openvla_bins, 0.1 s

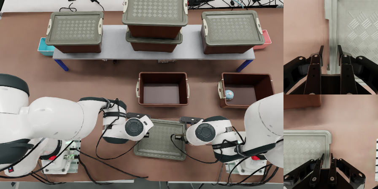R 244 253 964, 2 31 95, 100 8 -5, 28. L -28 234 973, 0 32 95, 99 10 -4, 28. Camera 1036, -3 -32 -95

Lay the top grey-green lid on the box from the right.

128 128 129 128 128 128 82 128 128 129 128 128 128 81
